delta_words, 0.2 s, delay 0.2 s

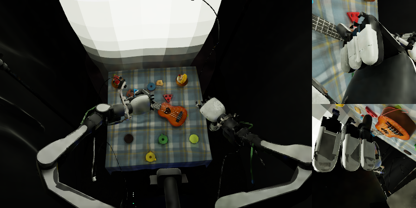R 231 1027 347, -42 91 -1, 49 22 -84, 93, tips 37 135 71, 40 13 87, 26 79 3, 39 82 -12, 57 74 -22. L -87 1018 434, -1 88 47, 99 -4 9, 54, tips 21 -112 83, 23 -37 89, 19 -76 14, 35 -76 4, 52 -75 -7. Camera 1095, -1 93 37, 100 1 0

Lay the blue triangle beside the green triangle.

R right 0 L left 3 down 6 away 23 ccw 2 open 7t500500500i500500500
